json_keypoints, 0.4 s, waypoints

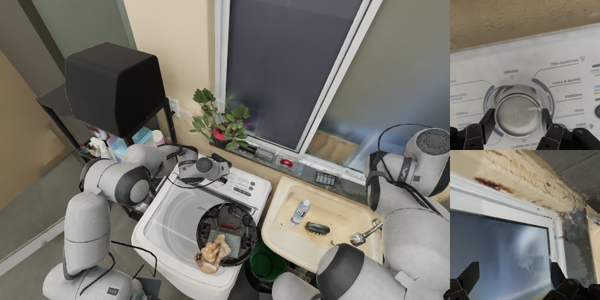R 511 -738 687, 45 -54 -71, -68 30 -67, 88. L 612 12 238, 40 -15 -90, -48 -88 -7, 61. Camera -51 -57 1315, 63 4 -78, 10 -99 3
{"right": {"points": [456.3, -672.7, 771.7, 547.8, -754.1, 723.3, 474.0, -721.6, 650.8]}, "left": {"points": [564.1, 29.7, 346.9, 592.7, -23.6, 235.7, 631.1, 47.2, 241.0]}}

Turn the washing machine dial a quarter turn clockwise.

{"right": {"points": [456.4, -672.6, 771.7, 547.9, -753.9, 723.2, 474.1, -721.6, 650.8]}, "left": {"points": [572.7, 24.2, 339.8, 599.4, -2.0, 223.6, 638.5, 17.5, 237.2]}}
